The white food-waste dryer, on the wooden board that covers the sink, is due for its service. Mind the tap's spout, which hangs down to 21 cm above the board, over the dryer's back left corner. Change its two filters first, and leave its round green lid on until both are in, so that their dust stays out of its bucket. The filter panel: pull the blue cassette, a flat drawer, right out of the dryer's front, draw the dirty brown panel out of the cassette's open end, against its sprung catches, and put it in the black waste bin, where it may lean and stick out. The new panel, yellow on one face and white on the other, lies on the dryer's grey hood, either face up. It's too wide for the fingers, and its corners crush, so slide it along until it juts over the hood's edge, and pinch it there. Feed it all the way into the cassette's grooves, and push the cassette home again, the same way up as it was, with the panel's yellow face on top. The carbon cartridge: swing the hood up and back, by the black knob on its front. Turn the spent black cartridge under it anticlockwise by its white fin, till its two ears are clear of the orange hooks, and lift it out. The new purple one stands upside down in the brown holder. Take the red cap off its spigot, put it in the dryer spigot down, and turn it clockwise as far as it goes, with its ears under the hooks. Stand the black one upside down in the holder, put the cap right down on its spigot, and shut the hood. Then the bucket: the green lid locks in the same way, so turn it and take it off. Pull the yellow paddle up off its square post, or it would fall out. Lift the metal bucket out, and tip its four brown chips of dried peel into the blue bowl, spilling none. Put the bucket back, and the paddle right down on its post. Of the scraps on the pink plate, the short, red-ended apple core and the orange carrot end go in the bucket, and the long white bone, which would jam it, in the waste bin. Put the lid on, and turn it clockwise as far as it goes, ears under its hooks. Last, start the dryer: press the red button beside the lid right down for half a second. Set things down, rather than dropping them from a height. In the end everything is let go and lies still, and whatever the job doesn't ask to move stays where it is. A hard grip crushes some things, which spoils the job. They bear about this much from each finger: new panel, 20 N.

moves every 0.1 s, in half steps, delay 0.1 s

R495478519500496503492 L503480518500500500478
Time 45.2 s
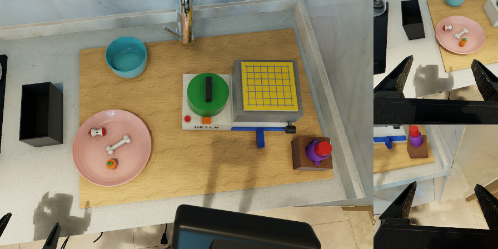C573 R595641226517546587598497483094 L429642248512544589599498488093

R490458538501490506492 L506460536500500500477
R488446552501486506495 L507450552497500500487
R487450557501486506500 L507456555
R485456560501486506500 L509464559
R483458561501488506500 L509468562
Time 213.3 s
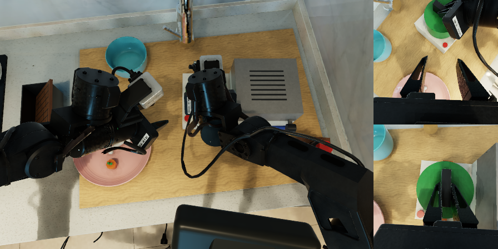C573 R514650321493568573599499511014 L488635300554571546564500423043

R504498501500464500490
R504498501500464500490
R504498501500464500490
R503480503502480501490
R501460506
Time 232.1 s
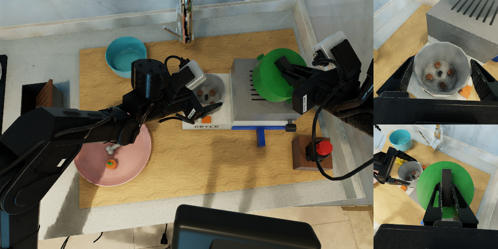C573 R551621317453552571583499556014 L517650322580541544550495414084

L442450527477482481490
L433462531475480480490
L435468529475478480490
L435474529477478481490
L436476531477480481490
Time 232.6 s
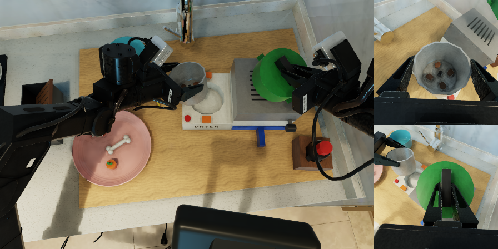C573 R551621317453552571583499556014 L504644327579540547560466428084

L436480531477480481490
L437484533477478481490
L440488536477478481490
L443492538476480483490
L446496541476482483490
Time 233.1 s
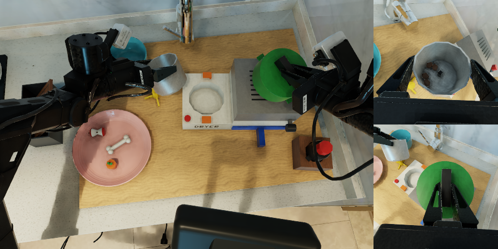C573 R551621317453552571583499556014 L489644334576540551564439452084

L450502542474482481490
L450508542473480483490
L454512540474482481490
L456514541475482480490
L465510533474486478490
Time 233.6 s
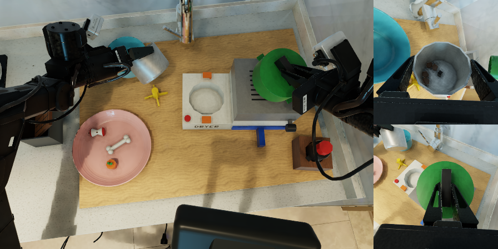C573 R551621317453552571583499556014 L477647343574541553557420482084

L473506527472490480490
L482496519471492479490
L487490515472494477490
L490488515472498477490
L490490515472498477490
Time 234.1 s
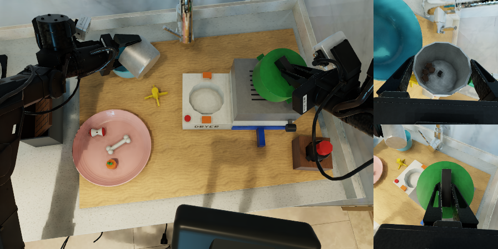C573 R551621317453552571583499556014 L471649347578541547541409511084

L487492515472498477490
L487496513471498479490
L489498514471500479490
L489498514469500477490
L489498514469500477490
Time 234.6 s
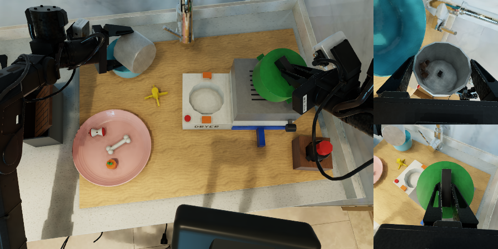C573 R551621317453552571583499556014 L469649349586536537521410538084

L487500513469502477490
L490502512474504478490
L490506512475502480490
L492506509483502486490
L492504509483502486490
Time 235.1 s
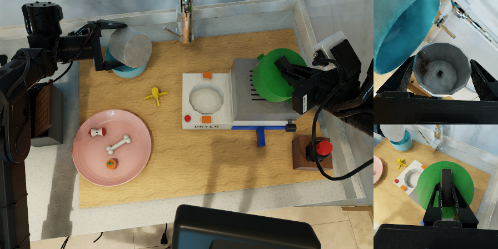C573 R551621317453552571583499556014 L466650352592527527505421561084

L492498509477504481490
L492498509486504486490
L495500506497502495490
hold
L502490501
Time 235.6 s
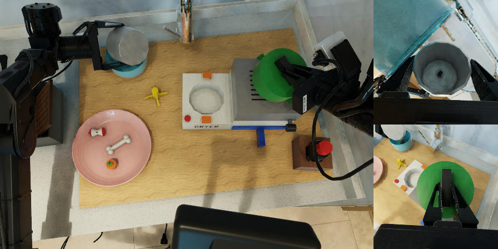C573 R551621317453552571583499556014 L465652353595522523499429571084

L502488501
L502488501
L500490500
L500492500
L500494500
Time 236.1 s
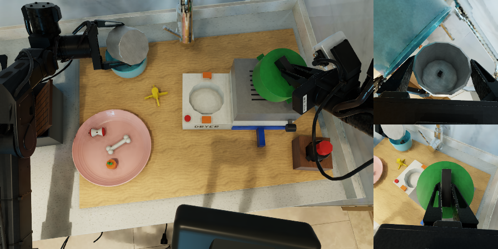C573 R551621317453552571583499556014 L465651353595521522499429570084

hold
hold
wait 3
L504498495512498510490
L506494492526494519490
L510486488529494521490
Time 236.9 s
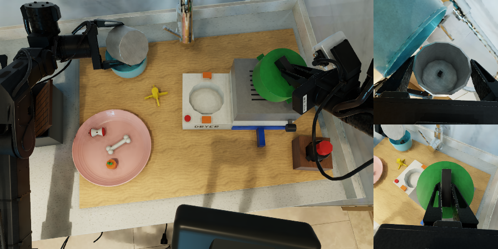C573 R551621317453552571583499556014 L465651353594524526502424565084

L515480484531496523490
L517480486531498523490
L516482487531500523490
L514488489532500521490
L516490487532500521490
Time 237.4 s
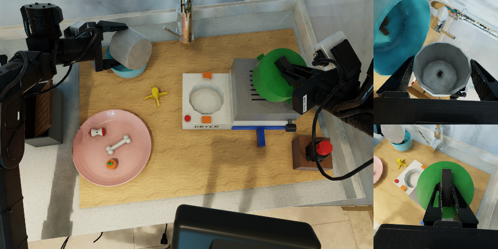C573 R551621317453552571583499556014 L467648351586535538519410540084

L518490481532502521490
L521490478530504520490
L525484469532508518490
L530478460532510518490
L535478454532512518490
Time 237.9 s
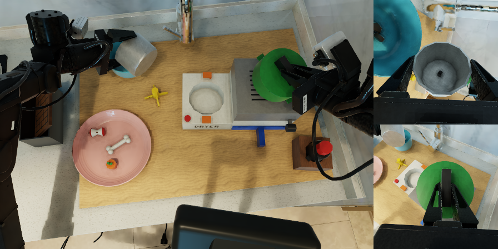C573 R551621317453552571583499556014 L471647346581539544536408516084

L536474452532514518490
L536476452530514520490
L536476452529514521490
L538478454529514521490
L538480456528516523490
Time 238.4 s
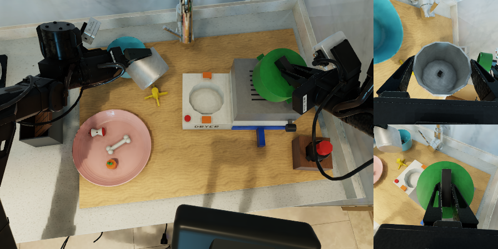C573 R551621317453552571583499556014 L480643335578542546554417484084

L539482459526518522490
L540484460523518522490
L540488463525518523490
L543490466525518523490
L543494470525520520490
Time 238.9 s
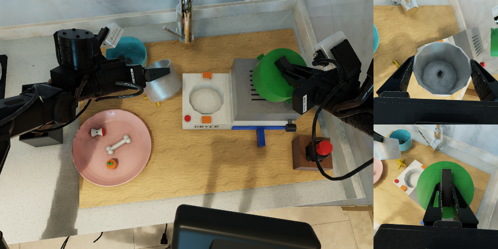C573 R551621317453552571583499556014 L488640327576548544565435460084

L546496473525520520490
L547500477525520520490
L551498479526520519490
L551500485527520517490
L553506486528520520490
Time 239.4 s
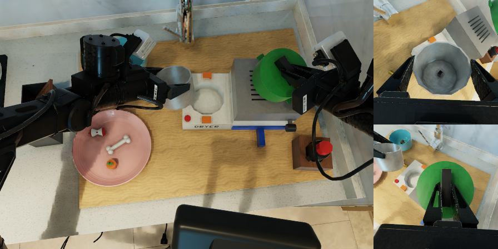C573 R551621317453552571583499556014 L498639322574551543565460436084

L556512492528520520490
L561514495525520520490
L558516501520518519490
L553518505516516515490
L545518506514514514490
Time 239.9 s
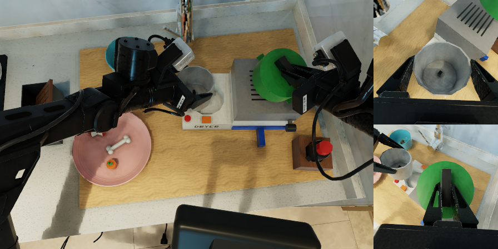C573 R551621317453552571583499556014 L510640321572554543558487419084

L529516503508508509490
L520518501503506505490
L514520501503504505490
L514522501503504505490
L516520500505504504490
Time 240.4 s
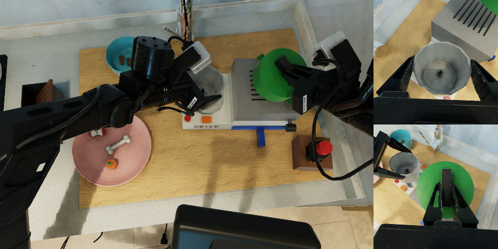C573 R551621317453552571583499556014 L516644322571556542553495415084

L514518501505504504490
L514518501505504504490
L512518502505504504490
L510514500
L507508501
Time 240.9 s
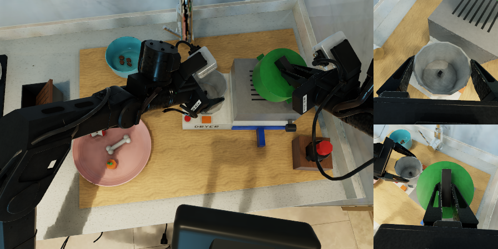C573 R551621317453552571583499556014 L518647322571557541551499414084

L506502499
L506500499
L504500501
hold
hold
hold
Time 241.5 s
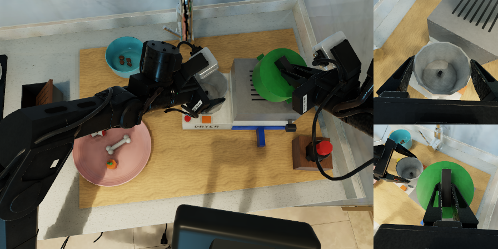C573 R551621317453552571583499556014 L518647322571557542551499414084

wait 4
L498506499
L500512497
L498518496
L497520495
L498520499
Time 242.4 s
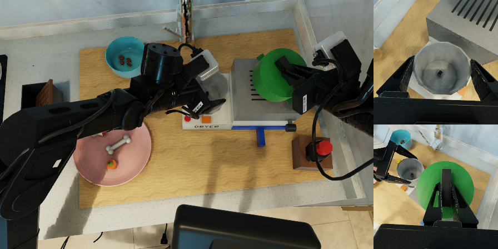C573 R551621317453552571583499556014 L518649322571556542551500414084

L500518500
L503516503
L507514504
L505514504500500497490
L499514502502500491490
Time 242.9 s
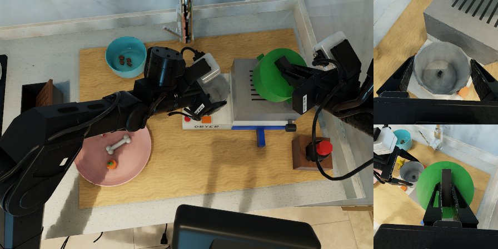C573 R551621317453552571583499556014 L520652322572556542551500414084

L494518498503500490490
L491522495503500490490
L492520494503500490490
L492522494502500491490
L494522495504500493490
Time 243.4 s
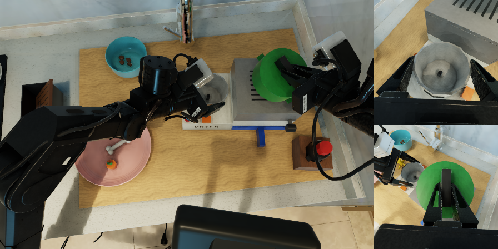C573 R551621317453552571583499556014 L519654323577546545550500414084

L494522495502500494490
L494522495501500493490
L494520495501500493490
L493522496501500493490
L493522496499498494490
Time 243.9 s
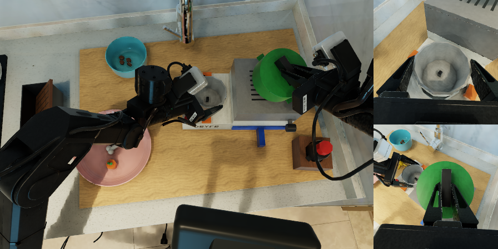C573 R551621317453552571583499556014 L518657322580539546550500413084

L495524496
L497524497
L497516500
L497510500
L497508497
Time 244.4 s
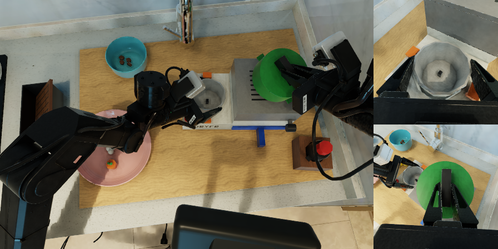C573 R551621317453552571583499556014 L518660322580537547551499414084

L498508499
L497508500
L496508499
L498506499
L498506499
L498506499
hold
L498502499500500500514
L498502499500500500510
L500500500500500500508
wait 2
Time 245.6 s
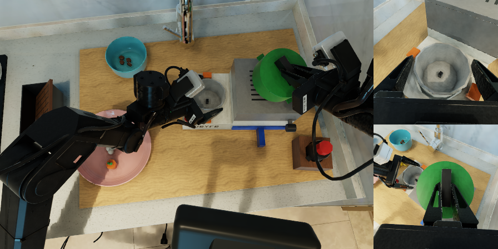C573 R551621317453552571583499556014 L518659322580537547551499414092

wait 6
L484478492500500503500
L469454485
L453442488492492509500
L443438497486482514500
L441454503482478516500
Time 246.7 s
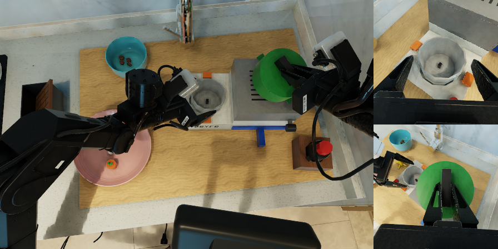C573 R551621317453552571583499556014 L512656319576545547554497416092

L443466510482476519500
L442480514484474520500
L442488514485474519500
L440498513484472520500
L440502513484472520500
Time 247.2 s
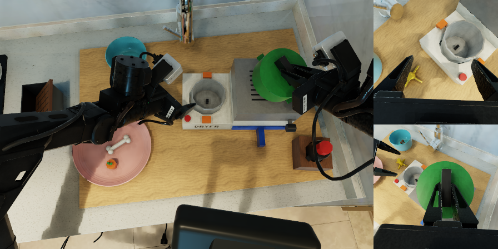C573 R551621317453552571583499556014 L495653321552568552574495433092

L441510512482474519500
L441516512481474520500
L452528515484478520500
L466532516487484515500
L476540511487488513500
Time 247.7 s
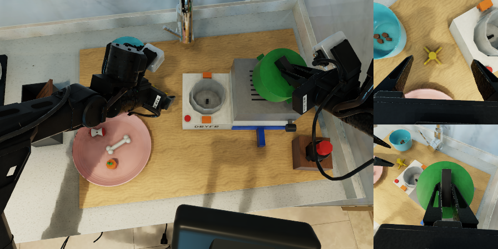C573 R551621317453552571583499556014 L483656324531581550586499449092

L486526504492494506500
L498522509
L502522510
L504522511499498502500
L504522508
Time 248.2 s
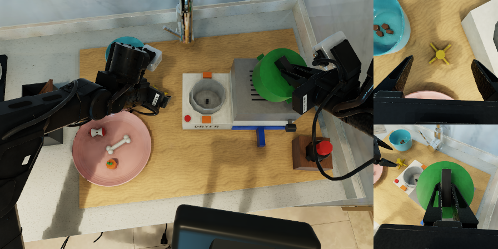C573 R551621317453552571583499556014 L481662325525584547588500453092

L504518508
L502518507
L504516508
L504516508
L502510507
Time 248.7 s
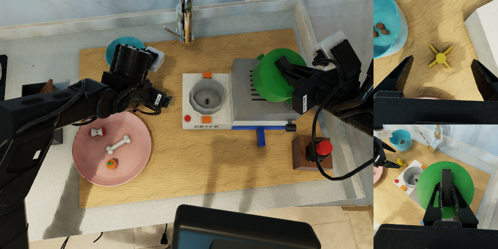C573 R551621317453552571583499556014 L481666327524585547589500454092

L500504503
hold
hold
hold
L507512511501504498460
L510524516501510498460
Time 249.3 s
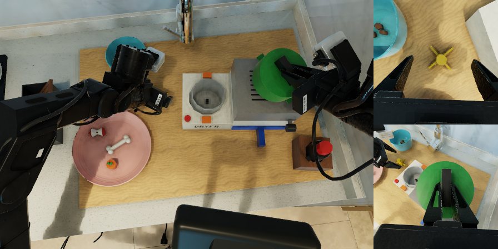C573 R551621317453552571583499556014 L482667327525585547588500453085

L505524512500506500460
L500516503499502502460
L502504501499500502460
L500500503500500500470
L502500501500500500485
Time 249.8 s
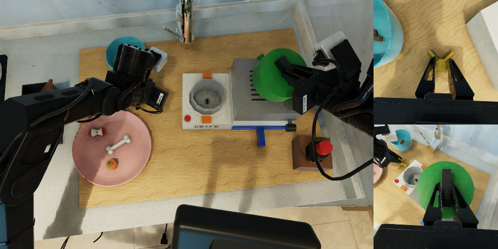C573 R551621317453552571583499556014 L483670329526585546587500450016

L500502500500500500485
L500502500500500500485
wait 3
L503472497502502501490
L505446494502504501490
L514432486506514502490
L525420482513524500490
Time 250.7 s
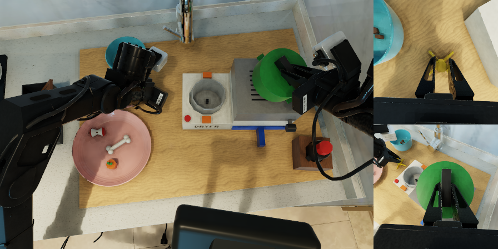C573 R551621317453552571583499556014 L483667328526586545586501448016

L532424474512526495490
L534430471513524490490
L540438473513518487490
L549442475513514485490
L555448480509508489490
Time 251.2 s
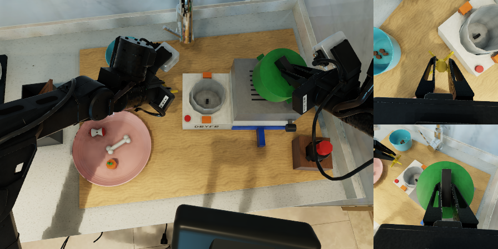C573 R551621317453552571583499556014 L491651323539579548575503434016

L558454480507502495490
L565466486503500500490
L572476491502500501490
L572498500497504503490
L573518506493506502490
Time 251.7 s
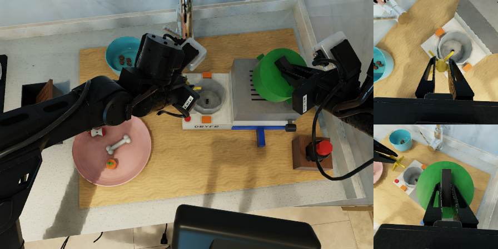C573 R551621317453552571583499556014 L505642320542576550574504433016

L546520507494504501490
L536530506493504502490
L531536507492504504490
L534530512494502501490
L522526502494502501490
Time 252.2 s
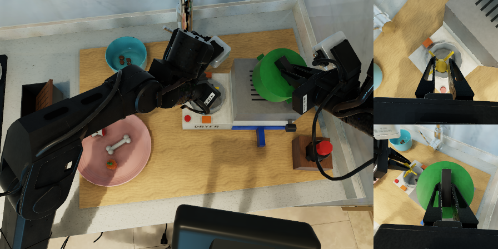C573 R551621317453552571583499556014 L516647323542579546572502431016

L511526496492502504490
L505524497492502506490
L504522501495500506490
L503522500496500505490
L501522498495500503490
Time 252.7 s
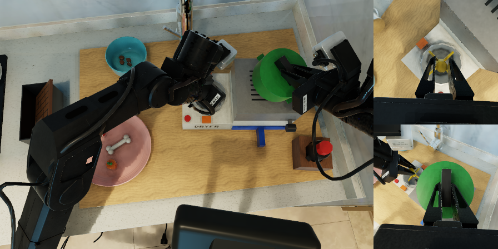C573 R551621317453552571583499556014 L517651322540582541571501430016

L501518498495500503490
L500516500495500503490
L500516500
L500510500
L500504500
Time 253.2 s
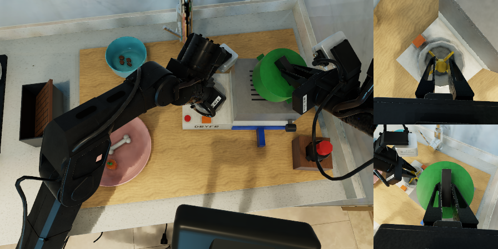C573 R551621317453552571583499556014 L518655322538584538571501429016

hold
hold
L498504499
L496510499
L494514498499498502490
L494514498
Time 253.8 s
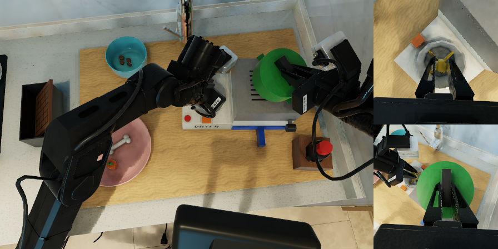C573 R551621317453552571583499556014 L518657322538585538571500429016

L498512499500498497490
L496512499
L494512498
L497508500
L498510499
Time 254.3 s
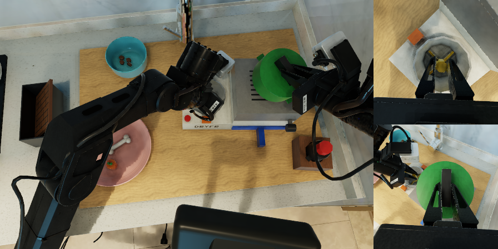C573 R551621317453552571583499556014 L517661322538584538571500430016

L498512499
L498514499
L498516499
L500516500
L500514500
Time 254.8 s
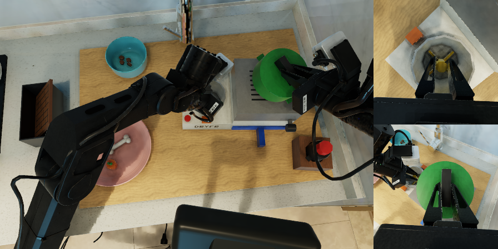C573 R551621317453552571583499556014 L517664322538584539572499430017

L500514500
L500518500
L498514499
L498506499
L498506499
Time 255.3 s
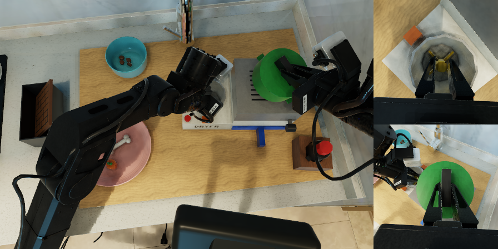C573 R551621317453552571583499556014 L517665322538584539572499431017

L498506499
L498506499
L498506499
L498506499
L498506499
L498506499
L498506499
L498506499
L498504499499500502517
L498504499499500502517
L500504500499500502513
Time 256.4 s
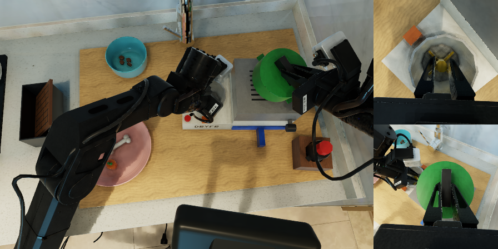C573 R551621317453552571583499556014 L518666322539584539572499430030

hold
hold
hold
hold
hold
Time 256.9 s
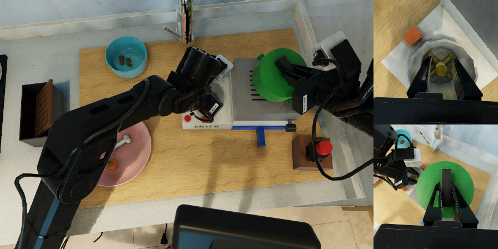C573 R551621317453552571583499556014 L518666322538584539572499430031

hold
L498472499
L500444500502500501500
L491428498506504502500
L484420497512510502500
